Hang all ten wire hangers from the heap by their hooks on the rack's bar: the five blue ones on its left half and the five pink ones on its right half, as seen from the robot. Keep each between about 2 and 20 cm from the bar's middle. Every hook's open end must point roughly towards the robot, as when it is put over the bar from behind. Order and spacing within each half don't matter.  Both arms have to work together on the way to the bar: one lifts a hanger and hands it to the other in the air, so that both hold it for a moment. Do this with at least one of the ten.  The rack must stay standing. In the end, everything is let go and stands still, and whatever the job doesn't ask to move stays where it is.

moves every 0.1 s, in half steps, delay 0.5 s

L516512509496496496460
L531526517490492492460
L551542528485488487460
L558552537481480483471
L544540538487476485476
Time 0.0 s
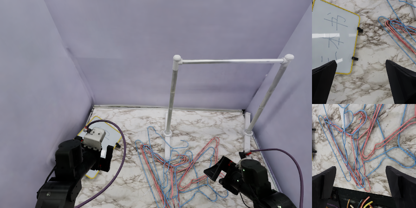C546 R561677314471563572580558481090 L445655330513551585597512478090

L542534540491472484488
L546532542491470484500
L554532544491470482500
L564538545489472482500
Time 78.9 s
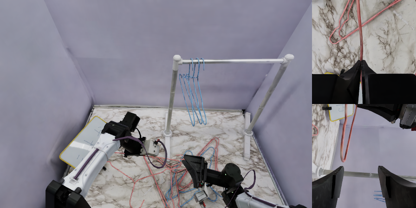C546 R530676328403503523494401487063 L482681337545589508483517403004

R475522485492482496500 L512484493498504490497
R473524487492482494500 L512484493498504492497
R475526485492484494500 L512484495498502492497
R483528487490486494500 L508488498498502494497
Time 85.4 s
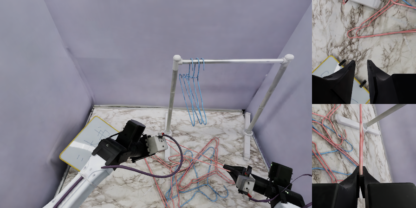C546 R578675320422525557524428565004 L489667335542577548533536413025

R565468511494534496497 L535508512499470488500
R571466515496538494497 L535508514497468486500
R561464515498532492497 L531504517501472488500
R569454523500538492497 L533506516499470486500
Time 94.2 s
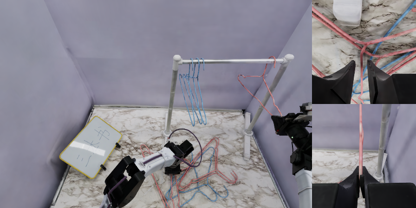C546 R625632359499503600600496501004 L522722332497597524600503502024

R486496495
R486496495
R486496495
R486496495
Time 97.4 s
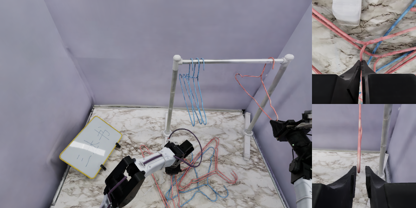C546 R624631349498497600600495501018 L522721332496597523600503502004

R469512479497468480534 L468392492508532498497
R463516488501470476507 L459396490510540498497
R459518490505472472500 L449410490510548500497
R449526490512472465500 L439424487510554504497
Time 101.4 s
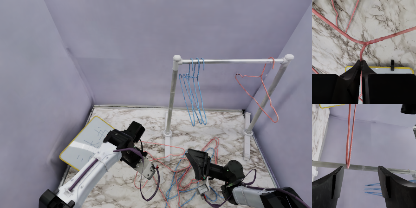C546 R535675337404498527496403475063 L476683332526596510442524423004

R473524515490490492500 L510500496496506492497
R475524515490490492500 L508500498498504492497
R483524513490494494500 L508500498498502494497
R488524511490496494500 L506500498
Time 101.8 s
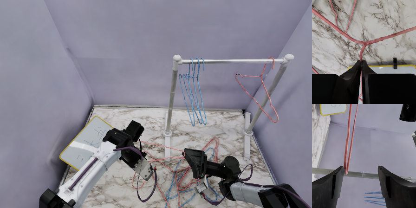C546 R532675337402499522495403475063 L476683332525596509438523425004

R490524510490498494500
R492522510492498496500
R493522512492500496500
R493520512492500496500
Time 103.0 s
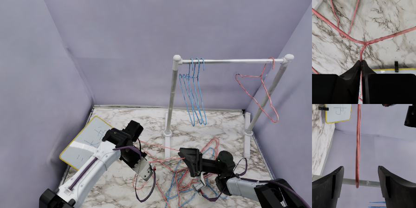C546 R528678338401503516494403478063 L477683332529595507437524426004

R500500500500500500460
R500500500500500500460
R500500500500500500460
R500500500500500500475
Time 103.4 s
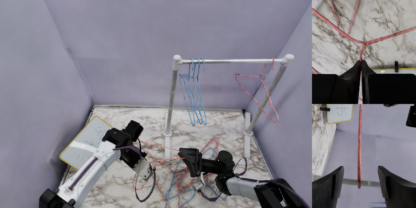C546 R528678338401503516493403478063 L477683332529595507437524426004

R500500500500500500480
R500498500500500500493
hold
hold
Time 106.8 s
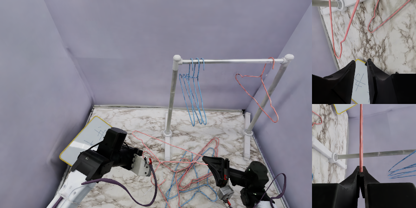C546 R554673326406506534502402521004 L480666330553572545486559421024

R562518463437526513497 L517512513499448472500
R564514461443530513497 L515514513499448472500
R568512465448534510497 L515514511499448472500
R573508471454538508497 L513514511501448472500
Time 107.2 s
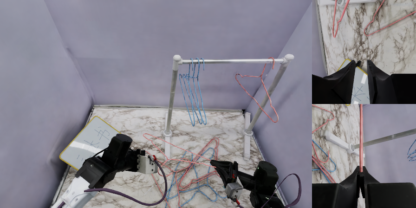C546 R564674324411513543509412546004 L482670329550570552508556418024

R577502480462540504497 L513514511499448472500
R578496488468542502497 L513516511499448472500
R552500490476530503497 L509508514501458478500
R554496495480532501497 L511514514501458478500
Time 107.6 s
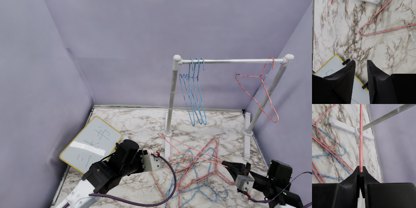C546 R576672321420522555520423560004 L484673329544568559529551419024

R562492501484536501497 L511518512499458478500
R552490502488532501497 L511516512501466482500
R560482509490536500497 L510518510499464482500
R565478517492540498497 L510518510499460480500
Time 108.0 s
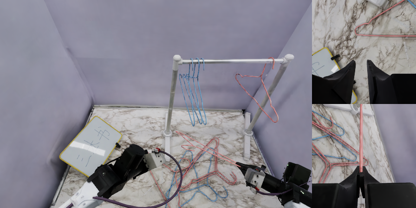C546 R589669321434532568531428563004 L486676328538566565550544425024

R579468528492548498497 L512524507497454476500
R586462536492554498497 L514526507495452476500
R580458542492558502497 L512528507495450476500
R572458547490558506497 L512526507497448476500
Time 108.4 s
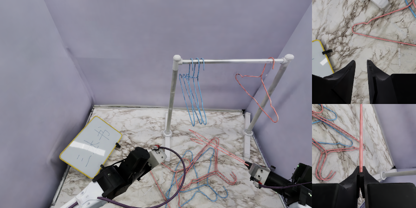C546 R596667321446537575537431561004 L488678328532566568563538432024

R557462555489558515497 L512524505497448474500
R551464560487560523497 L512520505497448474500
R535466562487558529497 L510520506497446474500
R525466563488558533497 L508520506497446476500
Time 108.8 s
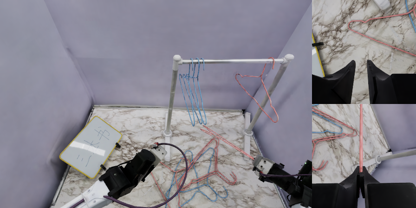C546 R606662324465542584548431554004 L490682327524568569577530444024

R513464563490556537497 L510518504497448478500
R507464564492554540497 L510514506497448476500
R503460564494552544497 L512510507499448476500
R501456564496550546497 L512512505499448476500
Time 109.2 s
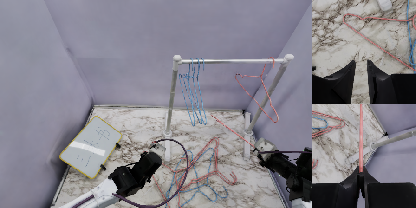C546 R610657332481547586563438547004 L492687326516570570590519460024

R497448562498546548497 L512514505499448478500
R493442560500542550497 L512518503497448480500
R496460542500532540497 L506508506501460486500
R496456538504526538497 L506508506501462488500
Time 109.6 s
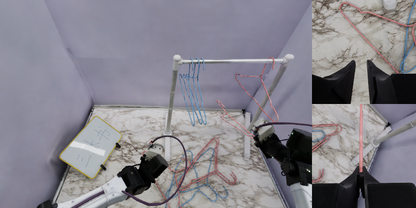C546 R608651342492550586580451536004 L494692325507574567598510480024

R496452536508522538497 L506510506501464488500
R496448536510518534497 L506508508503466488500
R496436542514514533497 L506514506502466490500
R494432542516512533497 L506516504502464490500
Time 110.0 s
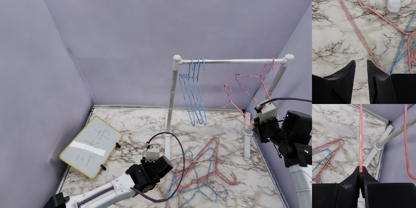C546 R606641353496548588593469521004 L496697324499577564600501501024

R494432542516510533497 L506516506502466492500
R498428538517508529497 L508522506500464492500
R500432532517506525497 L506524504500464492500
R501436530515504521497 L508524504500466494500
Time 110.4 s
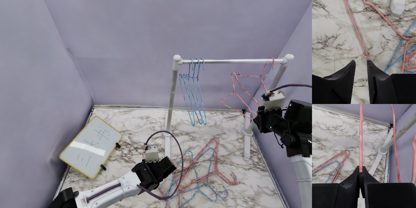C546 R605632357497543590598482512004 L497700324494579560599496515024

R505446522513502515497 L506526502500470496500
R511458514511500512497 L506524502500476498500
R514470507508500508497 L504522502500480498500
R518476505508500508497 L504518502500482498500
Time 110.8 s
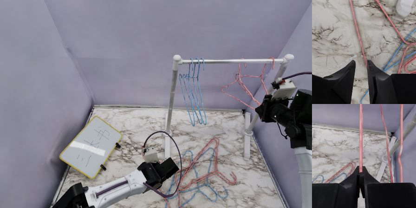C546 R605620363497534594600492506004 L499704323488582556595493531024

R514482507506500506497 L504510504500486498500
R514486505506500506497 L504510502500490500500
R514488503506500504497 L502510502500494502500
R518490499506500504497 L500514502500494504500
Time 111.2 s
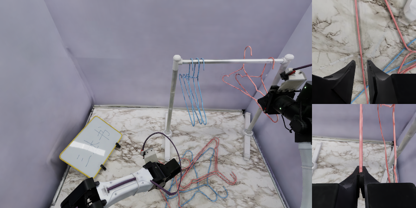C546 R605612364496528596600496505004 L500709323483584552590492542024

R520488497508500504497 L500516502500496506500
R518486495508500504497 L500514502500496506500
R512486497508500502497 L500506502
R506486498508500502497
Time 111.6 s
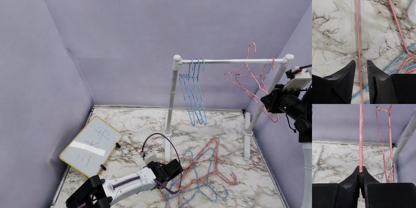C546 R606610364496526596600497505004 L501712323482585550588491547024

R504486500508500502497 L500496502
R504486500508500502497
R504486500508500502497
R504486500508500502497
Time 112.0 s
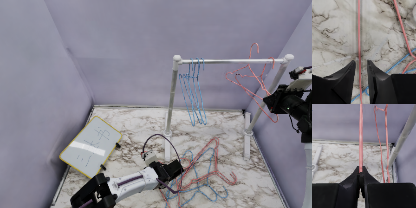C546 R608610363496526596600498505004 L501715323479585548587494549024

R504484498508500502497 L496498502
R504486500508500500497 L494500502
R502488500 L496498504
R502496502 L496498504
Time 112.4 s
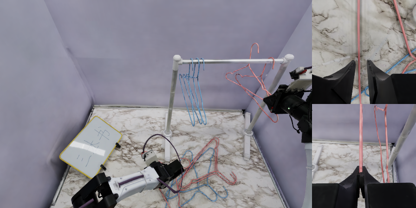C546 R608610363495526597600499505004 L501714323479585548587493549024

L496498504
R502504502
R502506502
R500506502
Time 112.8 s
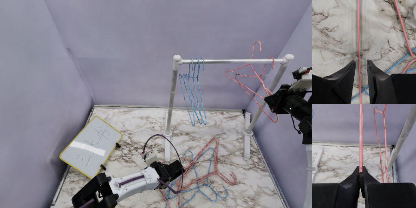C546 R608608363495522597600499505004 L501714323479585548587494549024

R500506502
R500506502
R500506502
R500506502
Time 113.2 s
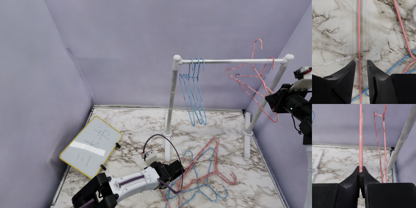C546 R608607363495521598600498505004 L501714323478584549587494549024

R500506502
R500506500
R500506502
R502506502
R500506500
R500506500
R500506500
R517504487 L500510500498500502500
R535502472498496498497 L500518500496500504500
R547498468500498498497 L500528500494500506500
R545490468504498496497 L500532500494500508500
R517490475508494494497 L502528500494500506500
R499492480510490494497 L506524502496500504500
R491504480514492493497 L508518504496500502500
R495504478520494491497 L508516504498500502500
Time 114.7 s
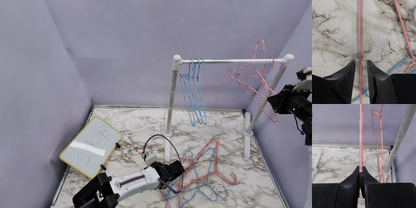C546 R614608361497522597600499503004 L500716323476584548587496549024

R497508480524496491497 L508512504
R499506484528496491497 L508508502498500500500
R502510496530496491497 L508504504
R502510504532496493497 L508502504
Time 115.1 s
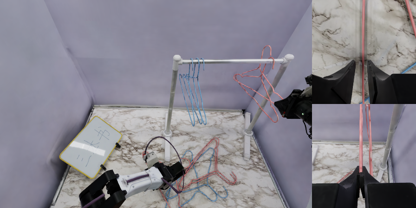C546 R617613359496524597600500504004 L500720322472585546587502549024

R500508510530498495497 L506502502
R498504510526498497497 L506502502
R498500508522498497497 L506502500
R496496506518498499497 L504502500
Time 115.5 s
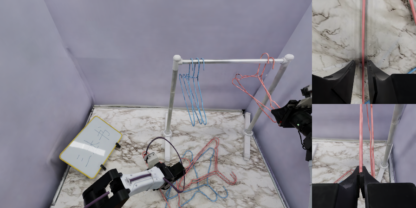C546 R617621355496520598600499504004 L500722323471585545587503549024

R496496502514498499497
R494496500510498500497
R494498498508498500497
R492502498506498502497
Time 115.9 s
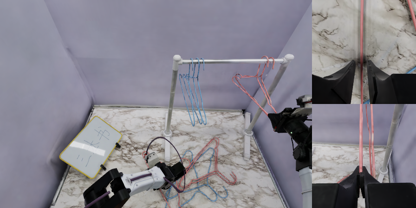C546 R618627357496510599600497504004 L500722323471585545587503549024

R492506498506498502497
R492506498
R492504498
R492500498
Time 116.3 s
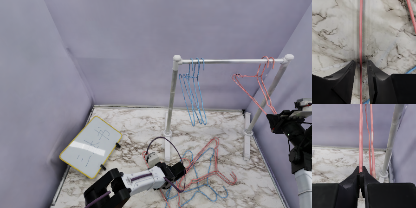C546 R618628358496507600600496504004 L500722323471585545587503549024

R494500496
R494500496
R494498496
R492498496
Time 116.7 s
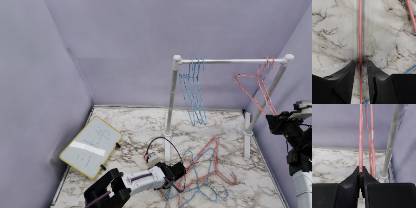C546 R618630358496505600600496504004 L501722323472585545587503549024

R496498498
R496498498
R498498498
hold
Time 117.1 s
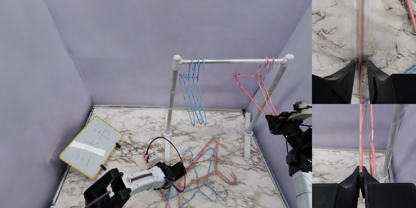C546 R618630358496504600600497504004 L501722323472585545587503549024

hold
hold
hold
hold
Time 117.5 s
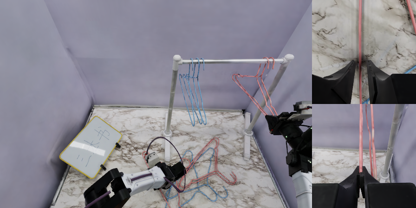C546 R618630358496504600600497504004 L501722323472585545587503549024

hold
hold
R500498500500500500515 L500500500500500502477
R500498500500500500515 L500500500500500500477
R500498500500500500513 L500500500500500502486
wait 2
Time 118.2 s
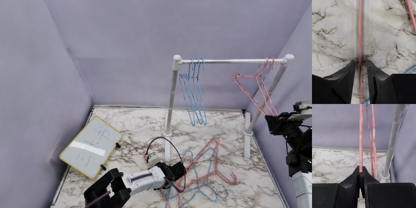C546 R617630358496504600600497504004 L501722323472585545587503549024

hold
hold
R501500478
R502502454
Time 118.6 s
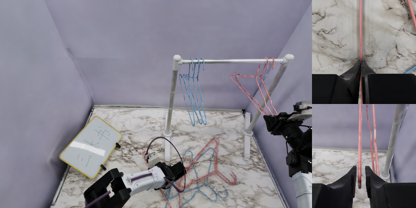C546 R617630358496504600600497504018 L501722323472585545587503549004

R499508426 L498488500
R502516408500498498500 L498478500
R498522420 L498472500
R477544441500488492500 L496448502500506498497
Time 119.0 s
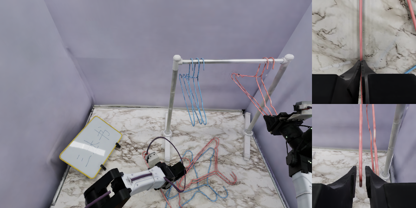C546 R617630358495504600600497505018 L501722323472585545587503549004

R456562460501478484500 L496426504502512496497
R445578475505472476540 L494400508502524494497
R443564483513472469540 L495380514504536490497
R462532494515480473534 L495404514502530492497
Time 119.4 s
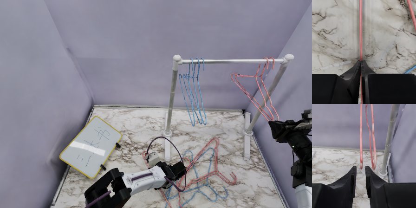C546 R617627345497500600600495503018 L501721323471585544587504549004

R458524498517478469507 L491422514502538492497
R454524500518476467500 L489438513498544494497
R444542499518474463500 L489446513498552494497
R440550499520472463500 L489446517500556490497
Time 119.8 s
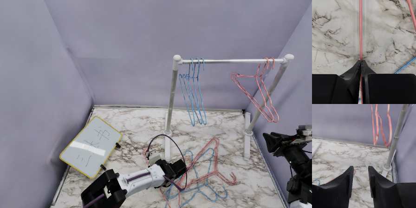C546 R610638338486500599598489514056 L501712323475585546590504542004

R440546501522472461500 L493454516502560490497
R442544501524474461500 L495466516502564490497
R442542501524474461500 L499470516501564488497
R442542501524474461500 L501470516501566488497
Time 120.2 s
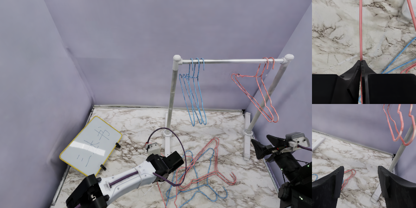C546 R603643337475496597594476524062 L499702326484586549596503527004

R444540499524474461500 L505468516503566486497
R444544499524476461500 L507468516505566484497
R444546499522476461500 L509468514505566484497
R442550497522476461500 L509468514505566484497
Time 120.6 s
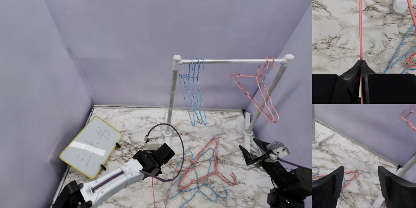C546 R593652336459493591584459535062 L495696328498587549600501502004

R444552497522478461500 L513466513507568482497
R444556495522478461500 L515464513509568482497
R446556493522480461500 L521460511511568477497
R446554493522480461500 L525458511513568477497
